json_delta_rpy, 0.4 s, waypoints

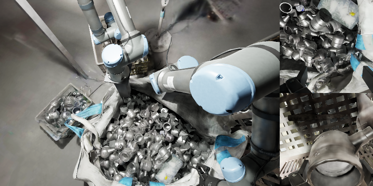R -403 -286 471, -7 16 -98, -99 -17 4, 81. L 542 309 728, 1 -43 -90, 100 1 0, 88. Camera 368 6 1542, -28 -5 -96, -16 99 0

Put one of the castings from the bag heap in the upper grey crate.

{"right": {"position": {"x": 0.7, "y": 0.7, "z": -83.1}, "rotation": {"roll": 0.1, "pitch": -0.1, "yaw": -0.1}, "grip": 0.46}, "left": {"position": {"x": -0.2, "y": -0.2, "z": 0.0}, "rotation": {"roll": 0.1, "pitch": 0.0, "yaw": 0.0}}}
